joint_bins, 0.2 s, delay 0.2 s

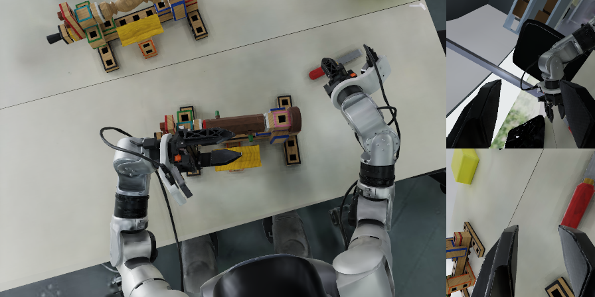R joints -30 -32 -17 1 106 31 -60, 389 -249 95, 79 -2 -61, -55 -45 -70, 31. L joints -42 28 -15 12 -27 -51 -69, 241 -3 246, -14 -96 22, -46 -13 -88, 50. Camera 146 32 834, 16 -4 -99, -22 -98 0

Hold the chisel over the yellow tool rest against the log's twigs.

130 139 128 125 117 113 124 93 128 128 128 128 128 128 128 156
